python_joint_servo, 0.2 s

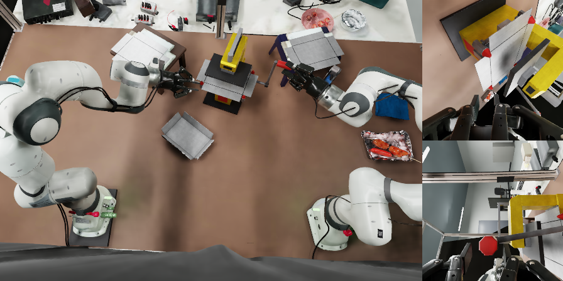R joints -89 48 106 -146 129 154 -93, 515 -266 371, 60 80 1, 0 2 -100, 49. L joints 15 13 -48 -128 -94 143 0, 489 98 245, 13 -88 -45, 72 -23 66, 26. Camera -145 14 1286, 35 0 -94, 5 -100 2
right.servo_j([-1.555, 0.844, 1.846, -2.541, 2.252, 2.685, -1.617])
right.gripper.move(0.049)
left.servo_j([0.262, 0.232, -0.831, -2.242, -1.632, 2.500, 0.001])
left.gripper.move(0.026)

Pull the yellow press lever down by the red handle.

right.servo_j([-1.496, 0.777, 1.819, -2.495, 2.306, 2.661, -1.634])
right.gripper.move(0.039)
left.gripper.move(0.027)
